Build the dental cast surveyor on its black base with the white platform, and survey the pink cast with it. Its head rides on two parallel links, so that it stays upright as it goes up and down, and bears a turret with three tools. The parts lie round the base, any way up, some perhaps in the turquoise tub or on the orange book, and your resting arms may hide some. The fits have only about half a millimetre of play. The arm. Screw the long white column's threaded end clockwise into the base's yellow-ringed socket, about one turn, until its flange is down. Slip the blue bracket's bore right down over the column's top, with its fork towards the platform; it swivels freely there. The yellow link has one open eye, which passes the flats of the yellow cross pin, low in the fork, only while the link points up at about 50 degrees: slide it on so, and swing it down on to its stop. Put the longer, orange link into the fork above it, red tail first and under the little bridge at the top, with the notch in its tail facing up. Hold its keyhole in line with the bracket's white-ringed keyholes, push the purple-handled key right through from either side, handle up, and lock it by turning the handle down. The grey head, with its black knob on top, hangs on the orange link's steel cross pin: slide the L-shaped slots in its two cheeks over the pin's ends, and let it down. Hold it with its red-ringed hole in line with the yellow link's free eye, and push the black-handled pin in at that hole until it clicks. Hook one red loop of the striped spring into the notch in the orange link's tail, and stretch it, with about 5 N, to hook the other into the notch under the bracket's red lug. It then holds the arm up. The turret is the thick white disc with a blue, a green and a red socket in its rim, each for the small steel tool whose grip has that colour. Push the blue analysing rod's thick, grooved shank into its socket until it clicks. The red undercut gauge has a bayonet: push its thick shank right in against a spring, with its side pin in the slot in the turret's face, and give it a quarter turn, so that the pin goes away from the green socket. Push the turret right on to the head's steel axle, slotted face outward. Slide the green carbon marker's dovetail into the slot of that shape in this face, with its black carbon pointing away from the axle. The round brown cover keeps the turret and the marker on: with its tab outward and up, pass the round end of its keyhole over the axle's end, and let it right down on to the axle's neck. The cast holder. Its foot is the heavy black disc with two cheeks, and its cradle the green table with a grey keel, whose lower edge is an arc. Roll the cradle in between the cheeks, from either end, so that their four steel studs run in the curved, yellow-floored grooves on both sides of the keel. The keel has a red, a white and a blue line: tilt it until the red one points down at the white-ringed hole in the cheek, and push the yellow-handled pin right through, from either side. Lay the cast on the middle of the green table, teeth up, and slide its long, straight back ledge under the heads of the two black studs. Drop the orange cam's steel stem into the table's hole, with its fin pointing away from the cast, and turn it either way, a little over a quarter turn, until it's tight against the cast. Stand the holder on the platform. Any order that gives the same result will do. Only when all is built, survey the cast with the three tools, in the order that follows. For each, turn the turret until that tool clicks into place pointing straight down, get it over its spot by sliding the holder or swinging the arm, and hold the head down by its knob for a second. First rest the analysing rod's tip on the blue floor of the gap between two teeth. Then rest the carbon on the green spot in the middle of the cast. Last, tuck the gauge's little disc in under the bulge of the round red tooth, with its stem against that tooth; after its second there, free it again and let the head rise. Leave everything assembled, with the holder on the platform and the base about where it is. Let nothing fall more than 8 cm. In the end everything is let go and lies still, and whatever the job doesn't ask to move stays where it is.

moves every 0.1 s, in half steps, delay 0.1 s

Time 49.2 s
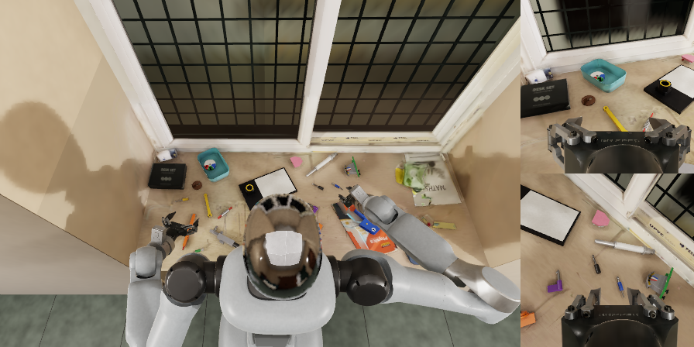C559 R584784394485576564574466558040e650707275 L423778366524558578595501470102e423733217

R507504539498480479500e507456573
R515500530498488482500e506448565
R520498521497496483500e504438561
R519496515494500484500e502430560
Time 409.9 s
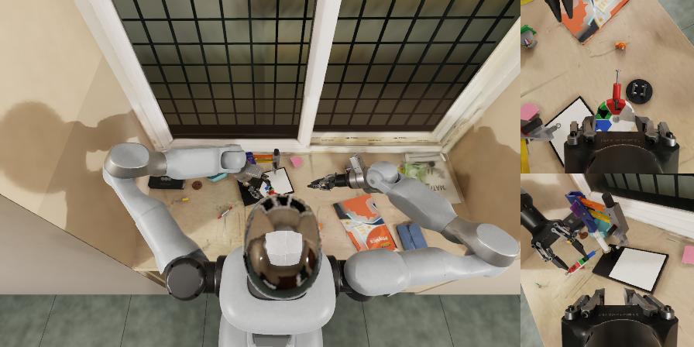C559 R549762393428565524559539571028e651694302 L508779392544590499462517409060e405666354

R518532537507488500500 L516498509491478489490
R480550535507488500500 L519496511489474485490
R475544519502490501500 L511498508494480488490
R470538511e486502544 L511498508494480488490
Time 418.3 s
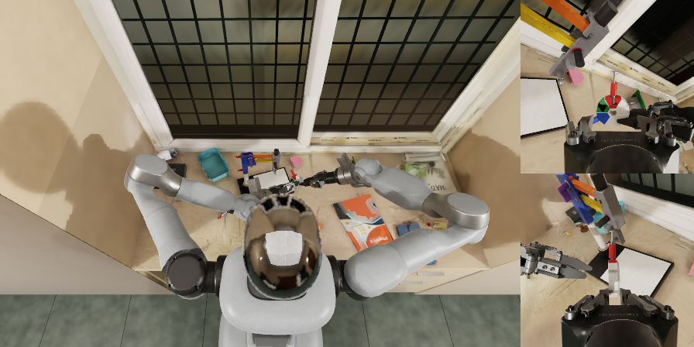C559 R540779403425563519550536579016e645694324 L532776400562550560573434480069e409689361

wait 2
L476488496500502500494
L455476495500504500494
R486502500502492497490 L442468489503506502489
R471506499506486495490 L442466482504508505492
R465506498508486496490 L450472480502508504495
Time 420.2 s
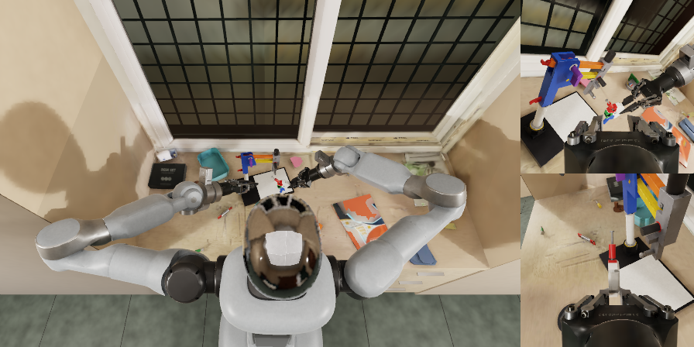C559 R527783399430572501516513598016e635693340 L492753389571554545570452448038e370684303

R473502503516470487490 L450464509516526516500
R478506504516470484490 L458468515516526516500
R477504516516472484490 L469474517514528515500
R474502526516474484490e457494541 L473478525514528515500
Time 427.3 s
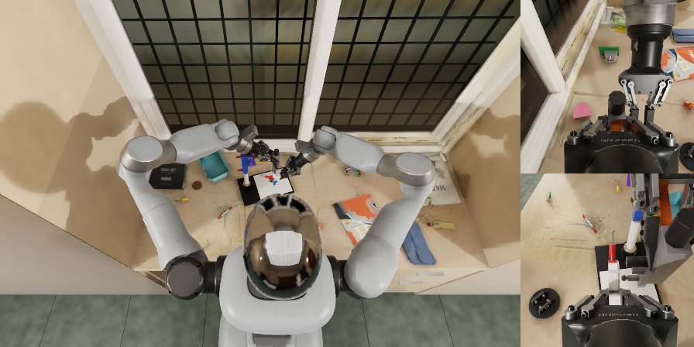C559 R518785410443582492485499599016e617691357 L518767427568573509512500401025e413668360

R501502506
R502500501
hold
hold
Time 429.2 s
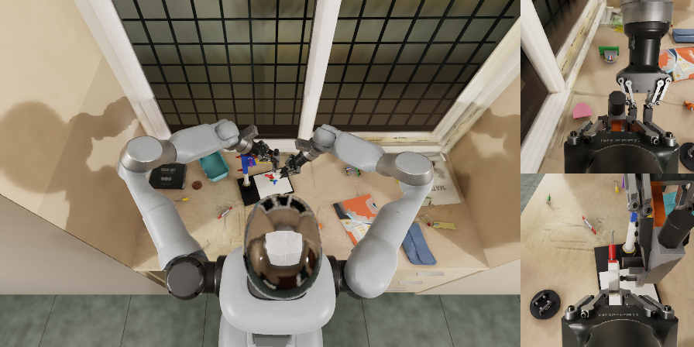C559 R518785411443582491486501599016e617691358 L518767427568573509512500401025e412668360

R498502506
R497502505
R497502505
R498502503
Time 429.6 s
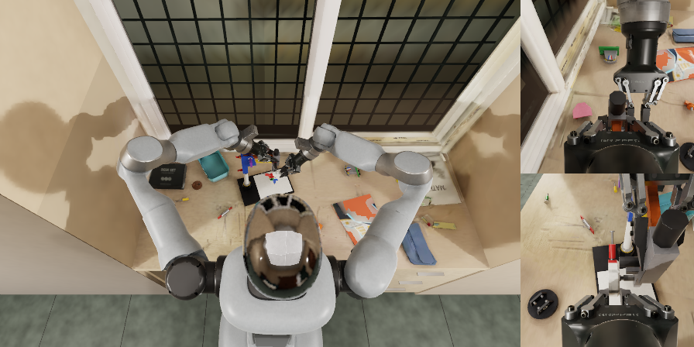C559 R518785412443582492486500599016e616691358 L518767427568573509512500401025e412668360

R498502503
R498502503
R497502505
R496502502
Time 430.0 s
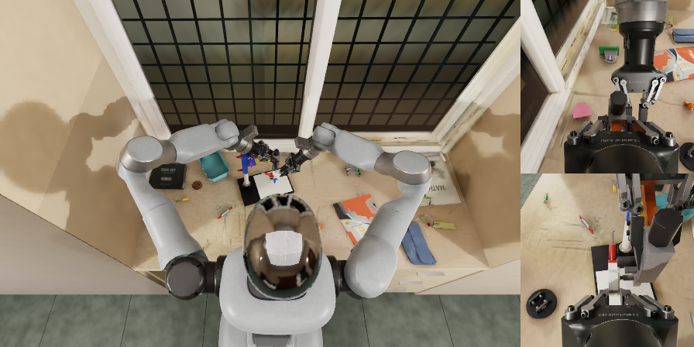C559 R518785413443582492486500599016e615691358 L518767427568573509512500401025e412668360

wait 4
R498498499
R501496498
R503498500
R504500501
R503502502
R503504502
R499504502
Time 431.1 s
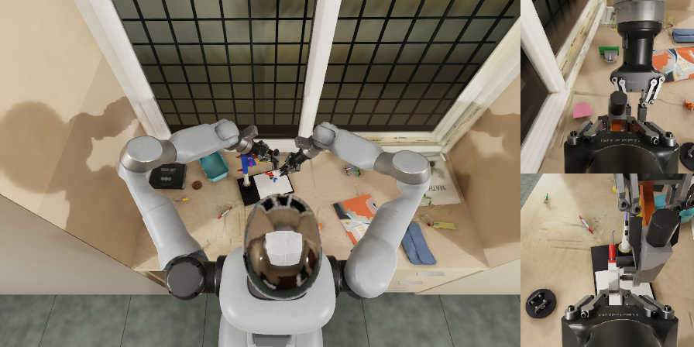C559 R518785414443582491485500599016e615691359 L518767427568573509512500401025e412668360

R497504500
R498500499
R497500498
R498498499
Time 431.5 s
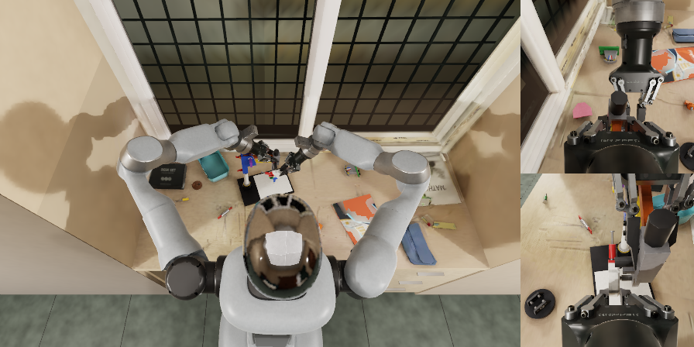C559 R518785414443582491485500599016e615691359 L518767427568573509512500401025e412668360

R500496500
R502498501
R503500502
R503502502
R502504501
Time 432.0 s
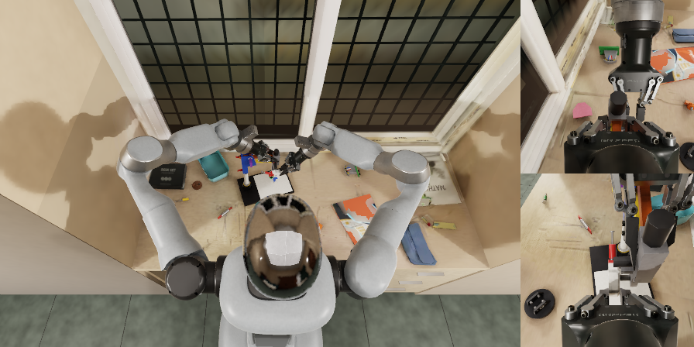C559 R518784414443582491485500599016e615691359 L518767427568573509512500401025e412668360

R498504499
R498504499
R498502499
R497500498
R498500499
R501500498
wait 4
R500500503
R500500507501500498490
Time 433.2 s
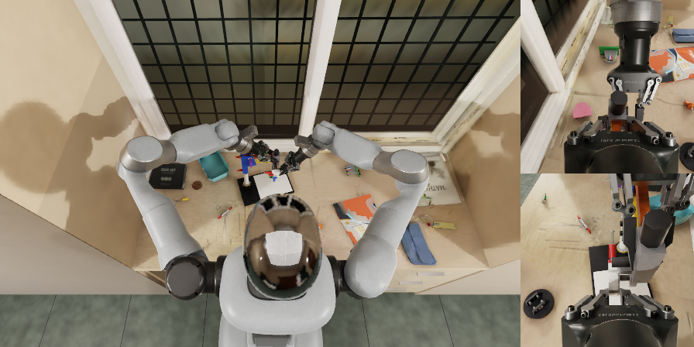C559 R518785415443582491485500599016e614691359 L518767427568573509512500401025e412668360

R499500509504500498490
R499500509
R499500509504502498490
R499500512
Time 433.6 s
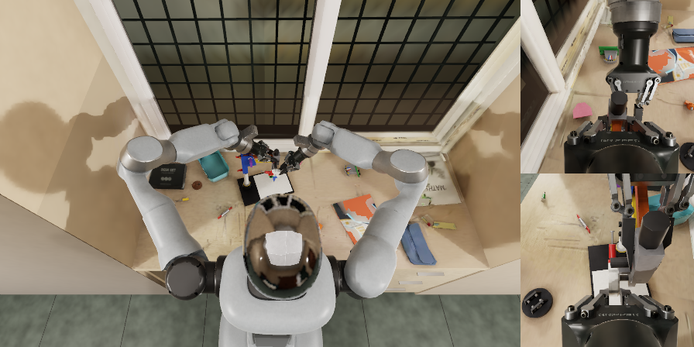C559 R518785416444582492485500599016e614691360 L518767427568573509512500401025e412668360

R498500513504500498490
R499500516505500496490
R499500516505502496490
R499500519506502499490 L502500497
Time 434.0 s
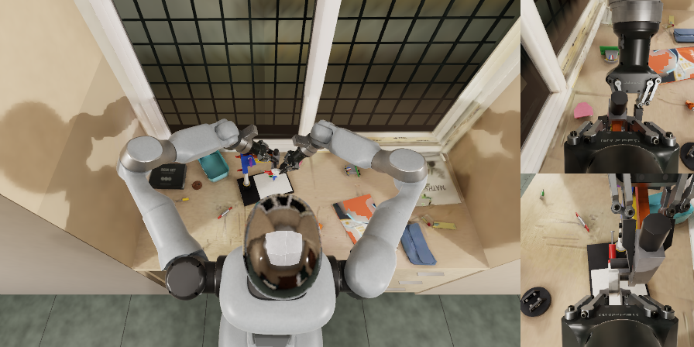C559 R517785416445583493485499599016e613690360 L518767428567573509513501401025e412668360

R498500520506502499490 L502500497
R498498523507502497490 L502500497
R498498523507502497490 L503500495
R499498526508504499490 L503500495
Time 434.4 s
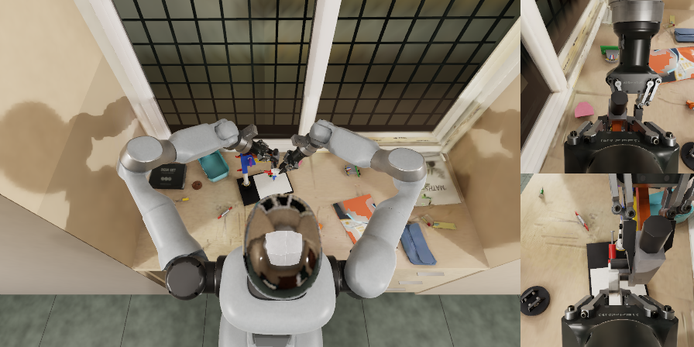C559 R517785417446584493484498599016e612690361 L517767428567573509513501401025e412668360

R500500524504502498490 L503500495
R500500522501500498490 L505498493
R502498521504502498490 L506498492
R502498521509506501490 L506500492
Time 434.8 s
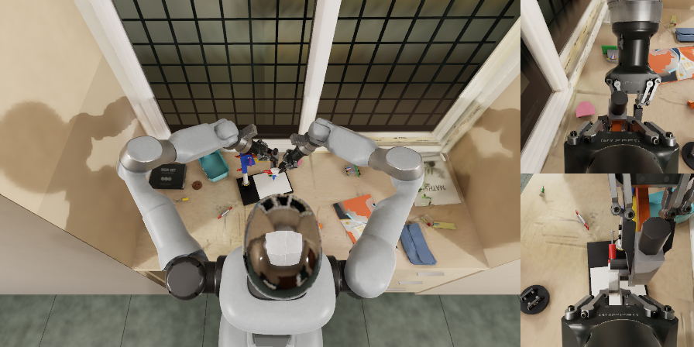C559 R517785417447585492483499598016e611690361 L517767429567573510513501401025e412668360

R502498518512508501490 L507500490
R502498518512508501490 L507498490
R502498518506504499490 L507498490
R502498518500500500490 L507500490
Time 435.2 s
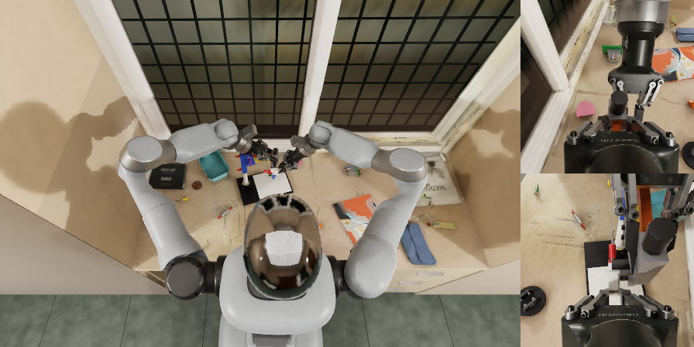C559 R516785417447584496485495599016e613690360 L517767429567574510514501401025e412668360

R503498519 L507500490
R503498519 L507500490
R503500519506504499490 L507498490
R502500518506504499490 L507498490
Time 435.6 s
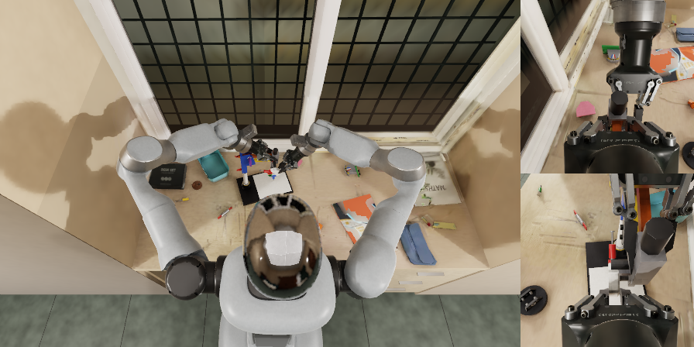C559 R517785417447584494483497599016e612690361 L517767429567574510514501401025e412668360

R502498518 L507500490
R503498519 L507500490
R503500519 L507498490
R502500518 L507498490
R503498519 L507500490
R503498519 L507500490
R502500518 L507500490
R502500518 L507500490
R503498519 L507498490
R502498504503502500490 L507498490
R502498490500500500490 L507500490
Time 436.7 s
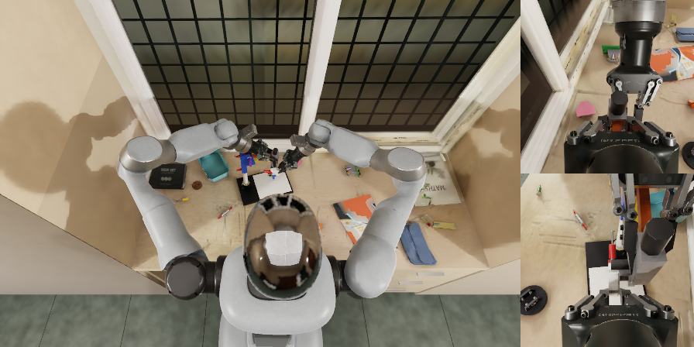C559 R516785417447585494484496599016e612690361 L517767429567574510514501401025e412668360

R502498490 L507500490
L506500495
R503500502 L505500496
R504502505 L504500498
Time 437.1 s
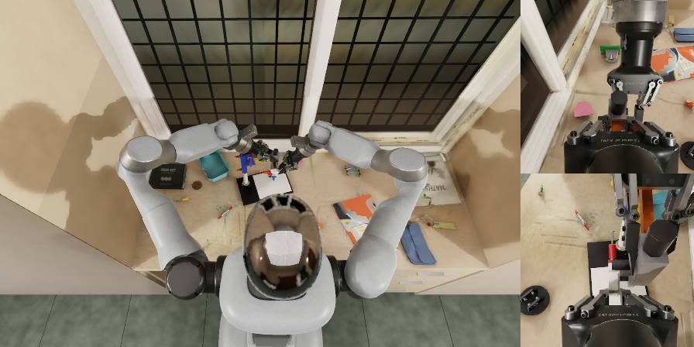C559 R517785416447585494484496599016e613689360 L517767428567573509513500401025e412668360

R502504504 L504500498
R499504504 L504500498
R498504503 L504500498
R498502503 L504500498
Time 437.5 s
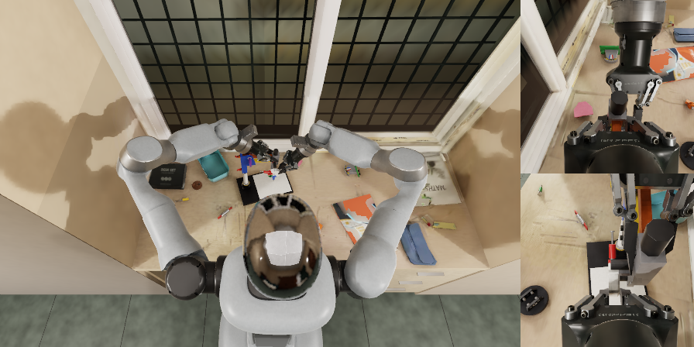C559 R517785416447584494484496599016e613689360 L517767428567573509513500401025e412668360

R497500500 L504500498
R499498502 L504500498
R500498503
R503500502
R505500503
R502502504
R502504504
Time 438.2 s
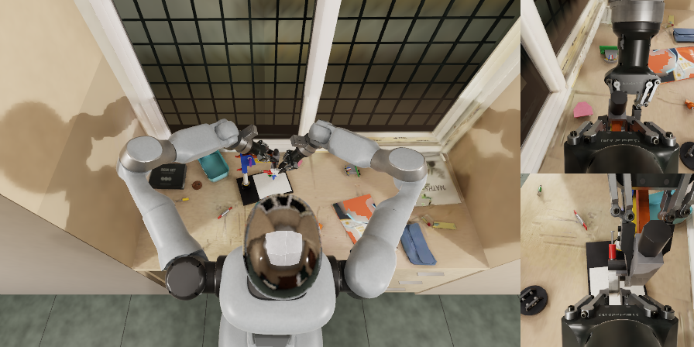C559 R517785417447584495484496599016e612689360 L517767427567573509513500401025e412668360

R499504504
R498504503
R496502502
R496500502
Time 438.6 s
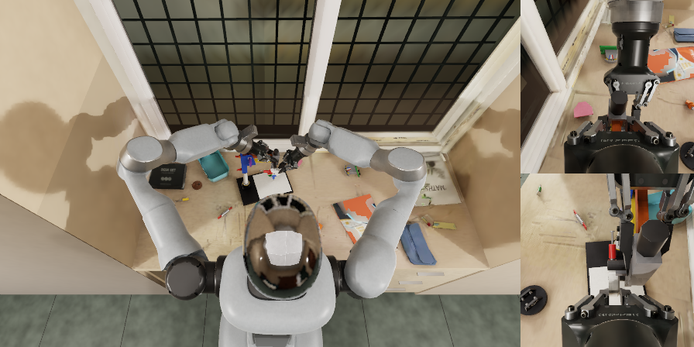C559 R517785417447584494484496599016e612690361 L517767428567573509513501401025e412668360

R498500503
R500500503
R500500503496498499490
R499500504491496499490
R501500506500500500490
R500502507509506501490
R500502503512508501490
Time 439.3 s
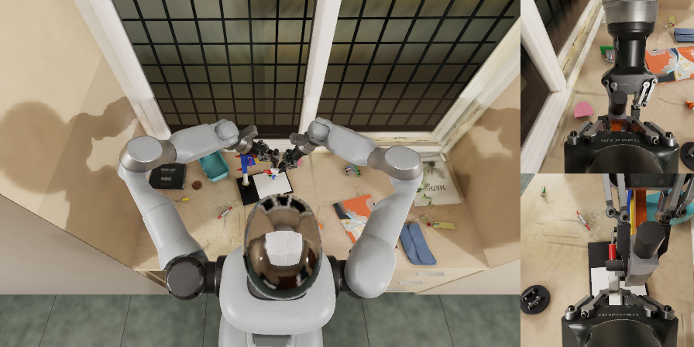C559 R516785417447584492483498598016e610690362 L517767428567573509513501401025e412668360

R500502500512506501490
R500500500503500500490e509512494
R503500500494496498490e491512506
R500500503493498500490
